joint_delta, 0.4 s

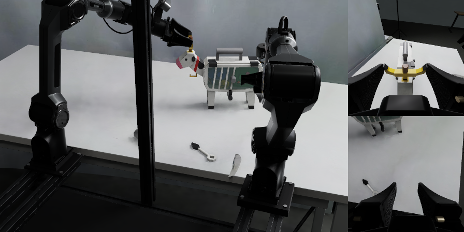R joints 15 47 -34 0 54 0, 187 -270 183, 47 6 -88, 13 -99 0, 44. L joints -10 103 -77 -77 48 99, 413 20 249, 27 -90 -35, -96 -29 0, 85. Camera -943 -322 740, 84 24 -49, 27 -96 0

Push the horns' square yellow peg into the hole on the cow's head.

R500500500500500500499 L501509515479499532460
